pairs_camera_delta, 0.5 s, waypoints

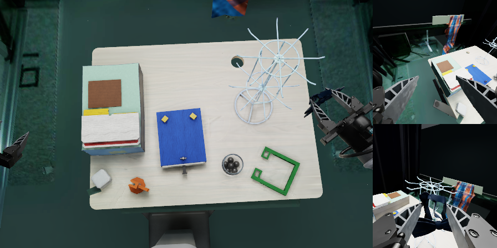R 323 -64 792, -56 -75 36, 80 -60 0, 44. L -433 18 825, 31 -58 76, 93 34 -12, 78. Camera 1163, 0 -23 -97

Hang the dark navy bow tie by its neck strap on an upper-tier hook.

R: position x=-8 y=-9 z=-3 rotation rx=+0.1 ry=-0.2 rz=+0.0 grip=-44
